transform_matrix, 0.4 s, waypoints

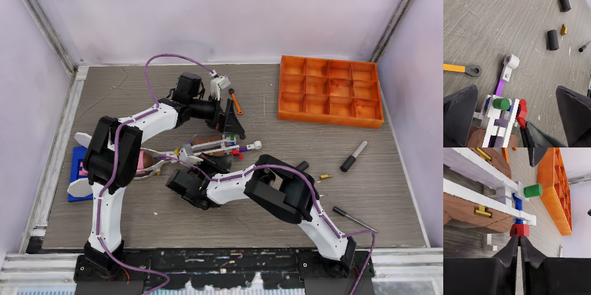R 318 -18 52, 93 -30 -22, 6 -46 89, 5. L 400 -42 101, 11 -90 -42, -67 -37 64, 89. Camera -162 -9 962, 49 1 -87, -1 -100 -2
right matrix: 0.371 0.061 0.927 0.318 0.834 -0.460 -0.303 -0.018 0.408 0.886 -0.222 0.052; gripper: 0.005
left matrix: 0.731 -0.674 0.105 0.400 -0.214 -0.373 -0.903 -0.042 0.648 0.638 -0.417 0.101; gripper: 0.089

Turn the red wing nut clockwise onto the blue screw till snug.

right matrix: 0.367 0.073 0.928 0.317 0.828 -0.481 -0.289 -0.016 0.425 0.874 -0.237 0.052; gripper: 0.000
left matrix: 0.731 -0.675 0.103 0.400 -0.215 -0.370 -0.904 -0.042 0.648 0.638 -0.415 0.101
